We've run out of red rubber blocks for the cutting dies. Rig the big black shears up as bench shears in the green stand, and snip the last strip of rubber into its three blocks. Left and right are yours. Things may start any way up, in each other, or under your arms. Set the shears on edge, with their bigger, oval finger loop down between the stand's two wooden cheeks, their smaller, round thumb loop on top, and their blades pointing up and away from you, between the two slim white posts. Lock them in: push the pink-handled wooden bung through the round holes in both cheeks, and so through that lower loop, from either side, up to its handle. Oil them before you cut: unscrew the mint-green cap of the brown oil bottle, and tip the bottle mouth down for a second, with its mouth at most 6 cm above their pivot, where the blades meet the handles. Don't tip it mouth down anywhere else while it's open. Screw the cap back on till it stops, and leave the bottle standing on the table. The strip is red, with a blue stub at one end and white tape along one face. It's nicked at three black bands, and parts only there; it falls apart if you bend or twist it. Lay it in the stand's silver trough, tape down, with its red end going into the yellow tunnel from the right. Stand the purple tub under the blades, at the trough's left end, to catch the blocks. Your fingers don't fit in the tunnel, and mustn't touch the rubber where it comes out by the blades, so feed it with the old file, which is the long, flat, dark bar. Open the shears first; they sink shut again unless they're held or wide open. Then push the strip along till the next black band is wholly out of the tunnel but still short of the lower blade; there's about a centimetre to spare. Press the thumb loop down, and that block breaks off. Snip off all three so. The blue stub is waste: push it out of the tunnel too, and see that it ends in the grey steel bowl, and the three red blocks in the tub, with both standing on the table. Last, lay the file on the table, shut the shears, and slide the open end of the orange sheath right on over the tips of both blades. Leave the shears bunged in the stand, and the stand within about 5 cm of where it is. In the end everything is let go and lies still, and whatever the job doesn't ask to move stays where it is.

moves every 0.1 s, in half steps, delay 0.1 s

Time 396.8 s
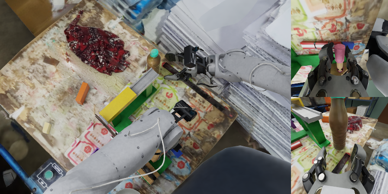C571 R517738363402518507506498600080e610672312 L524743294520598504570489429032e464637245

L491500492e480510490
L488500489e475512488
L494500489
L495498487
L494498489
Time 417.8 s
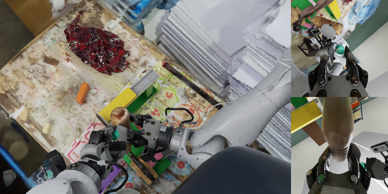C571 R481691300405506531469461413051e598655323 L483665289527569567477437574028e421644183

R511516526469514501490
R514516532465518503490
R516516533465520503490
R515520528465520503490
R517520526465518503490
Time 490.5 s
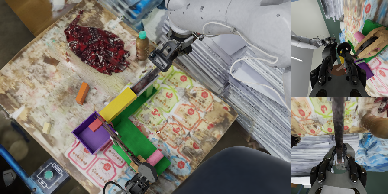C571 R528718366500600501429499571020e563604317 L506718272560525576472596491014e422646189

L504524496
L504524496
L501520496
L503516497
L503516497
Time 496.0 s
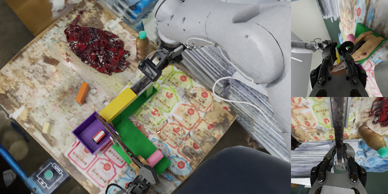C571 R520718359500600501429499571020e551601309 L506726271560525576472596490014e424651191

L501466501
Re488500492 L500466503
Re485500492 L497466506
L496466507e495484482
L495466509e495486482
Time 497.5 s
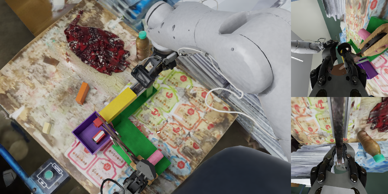C571 R515719354500600501430500571020e547601306 L505713274560525576472596490014e421643186

R485498489
R482498487
R484498488
R488498492
R493498496
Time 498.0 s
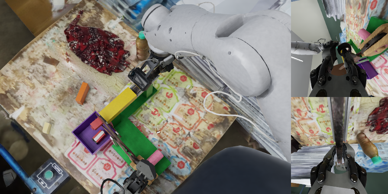C571 R513719351500600501430500571020e545600304 L505713274560525576472596490014e421643186

R494496497
R494496497e491498492
R496498499
hold
R504500504
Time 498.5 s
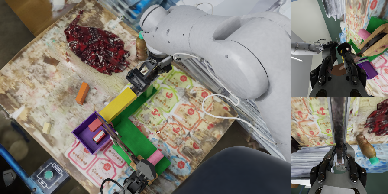C571 R511718350500600500429499571020e544600303 L505713274560525576472596490014e421643186

hold
hold
hold
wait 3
L503510497
L505518494
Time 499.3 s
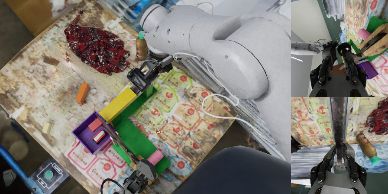C571 R512718351500600501429499571020e544600303 L505713274560525576472596490014e421644187

L505524491
L505526491
L505528491
L505528491
L504528493
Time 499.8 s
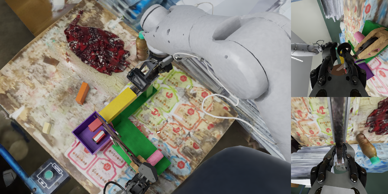C571 R512718351500600501429499571020e544600303 L506718272560525576472596491014e422647188

L503528494
L500528497
L500522497
L500518497
L500518497
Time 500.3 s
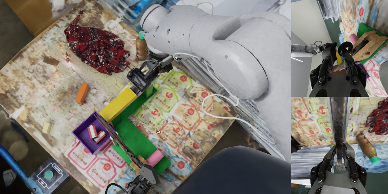C571 R512718351500600501429499571020e544600303 L507724271560525576472596490014e423650189

L500518497
L501518499
L501514499
L500506500
L500502500
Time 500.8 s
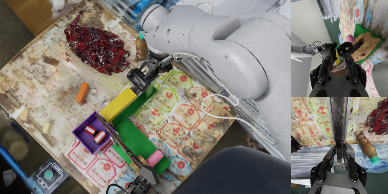C571 R512718351500600501429499571020e544600303 L507727271560525576472596490014e424653190

hold
hold
L491498489500506500510
L482496478500512500510
L470498470494506500507
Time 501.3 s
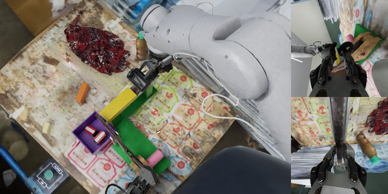C571 R512718351500600501429499571020e544600303 L506727270563525574472596492019e424652189

L463500469492498500500
L465500476484490496500
L470500483477484495500
L477500487474482495500
L478500488473482494500
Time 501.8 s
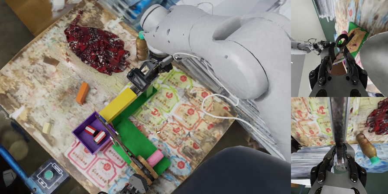C571 R512718351500600501429499571020e544600303 L498727264559534574475594477022e421645182

L480500490471480493500
L480500492470480494500
L481500491470480494500
L481498494470478494500e499486472
L481498494469478493500e499488475
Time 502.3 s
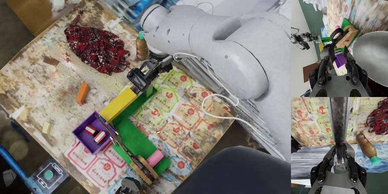C571 R512718351500600501429499571020e544600303 L493729260548551571487584448022e420640177

L481496497469478493500
L481498497470478494505
L483496498470478494505
L483498495470478494500
L483496498470480494500
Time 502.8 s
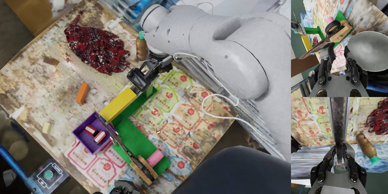C571 R512718351500600501429499571020e544600303 L489730258538569562504565424026e420637174

L481498497470480494500
L482496499470478494500
L483498498470478494500
L484498499470480494500
L483500498469480496500
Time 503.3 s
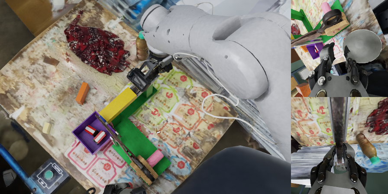C571 R512718351500600501429499571020e544600303 L485730256532582548522543412027e420635176

L480498498469480496500e499500516
L482498499470480494500e501502517
L482500499470478494500
L483502498469478496505
L484500499471480496505
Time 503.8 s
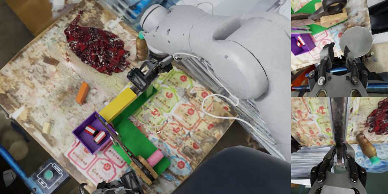C571 R512718351500600501429499571020e544600303 L481730253530592526543511410027e420634182

L490498502483488498500
L489500500481488497500
L487500496473482494500
L483500498469478496500
L484500499469480496500
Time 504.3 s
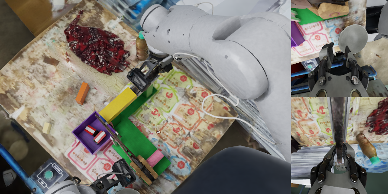C571 R512718351500600501429499571020e544600303 L479730252532595508556488418031e420633188

L490500502481488497500
L495500506e500508503
Le498508496
hold
hold
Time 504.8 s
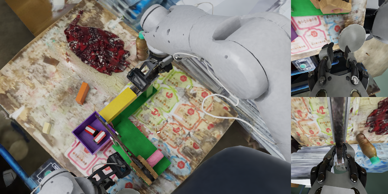C571 R512718351500600501429499571020e544600303 L478730252533594500562478424031e421633192

hold
L501518501
L507534504
L511528500
L510524498
L510524501
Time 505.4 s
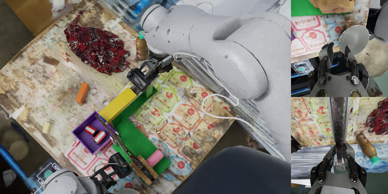C571 R512718351500600501429499571020e544600303 L478735253533594500562479424031e421636194

L511524500
L507514498
L506512500
L506514500
L508516500
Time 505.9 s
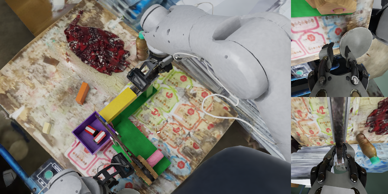C571 R512718351500600501429499571020e544600303 L480739253533594500562479424031e422638196

L507516498
L508516500
L506510500
L503504500500502500469
L500502500500500500469
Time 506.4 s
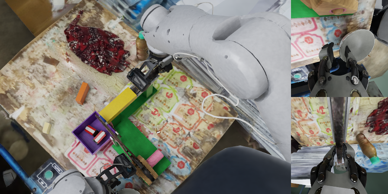C571 R512718351500600501429499571020e544600303 L481742253533594500562479424026e423640197

L503502500500500500480
hold
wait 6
L497470503
L493442507
L479428529
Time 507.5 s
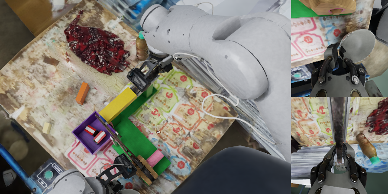C571 R512718351500600501429499571020e544600303 L481741252533594499562478424002e422639197

L469434540503498500498
L457454553503492500498
L450470560501490501498
L449478562501490501498e505506513
L469484540503494500498e502510504
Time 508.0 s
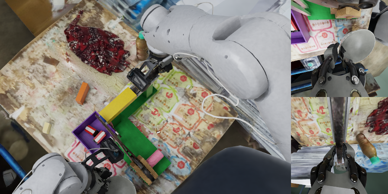C571 R512718351500600501429499571020e544600303 L472728263533594501565478427002e422633198

L469490540501488499498
L461490548501484499498
L449488562503480500498
L466490543501488499498
L466492543500486500498
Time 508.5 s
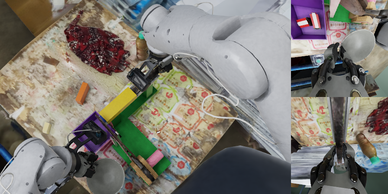C571 R512718351500600501429499571020e544600303 L464726273533594506572478435002e423634200

L460492550501480499498
L450492560501476499498e509518519
L466494543501482499498e506518514
L471494544501482499498
L463494553500476500498
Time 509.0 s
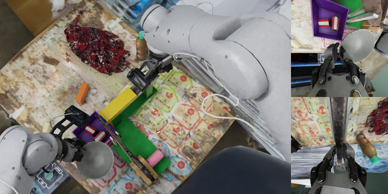C571 R512718351500600501429499571020e544600303 L455725285533594511581478446002e425637205

L454494559500474500498
L464498554500474500498
L472502548500474503498
L481502542500478503498
L490500523500488500498e509514514
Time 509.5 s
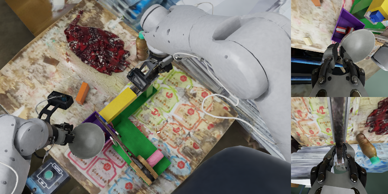C571 R512718351500600501429499571020e544600303 L445725298528594518592479467002e429639212

L501506517e509518511
L506512517500498500498
L509512517
L503506511500498500498
L505502510
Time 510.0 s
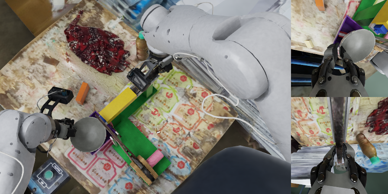C571 R512718351500600501429499571020e544600303 L446728302527594518593479471002e431642216

L508500512
L512498514
L510498512
L509496511
L505496507
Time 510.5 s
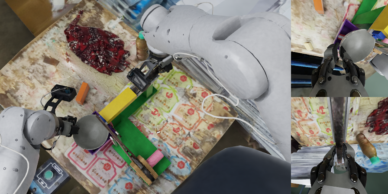C571 R512718351500600501429499571020e544600303 L448728304527595518593479472002e433642218

L502496504
L500496503
L500496503
L500496503
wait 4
R494500492
R488500486
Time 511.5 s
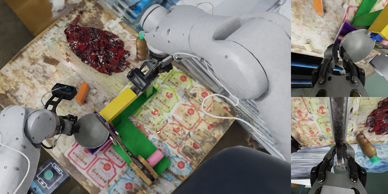C571 R512718351500600501429499571020e544600303 L448728305527594519593479472002e433643219

R485500484
R481498482
R481498482
R481500482
R484500482
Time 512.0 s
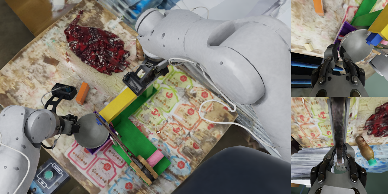C571 R509718348500600501430499571020e542600301 L448728305527594519594479472002e433642219

R485500484
R488498486
R487498488
R487498488
R487500485
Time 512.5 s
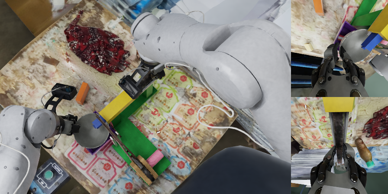C571 R506718345500600501430499571020e540600300 L448728305527594519594479472002e433642219

R491500489e506498503
R495500493e507498507
R497498497
hold
hold
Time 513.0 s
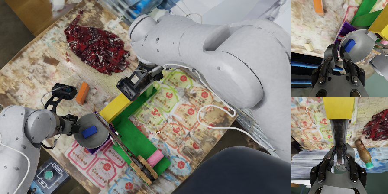C571 R505719344500600501429499571020e540600300 L448728305527594519594479472002e433642219

hold
hold
hold
hold
R522500520 L490500491
R543500542 L481502482
